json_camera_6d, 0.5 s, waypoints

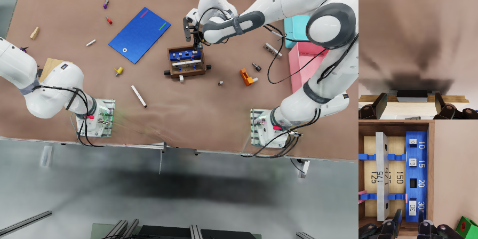R 97 -428 1048, -10 23 97, -14 -97 22, 26. L -859 -288 1068, 70 30 65, 19 -95 23, 73. Camera 1035, 0 -22 -98
{"right": {"position": [0.097, -0.428, 1.048], "rotation": [-0.985, 0.116, -0.128, -0.142, -0.966, 0.217], "gripper": 0.026}, "left": {"position": [-0.859, -0.288, 1.068], "rotation": [-0.694, 0.041, 0.719, 0.187, -0.954, 0.235], "gripper": 0.073}}

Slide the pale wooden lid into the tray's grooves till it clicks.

{"right": {"position": [0.101, -0.428, 1.048], "rotation": [-0.984, 0.123, -0.132, -0.149, -0.965, 0.215], "gripper": 0.025}, "left": {"position": [-0.842, -0.284, 1.079], "rotation": [-0.700, 0.025, 0.714, 0.183, -0.960, 0.212], "gripper": 0.074}}
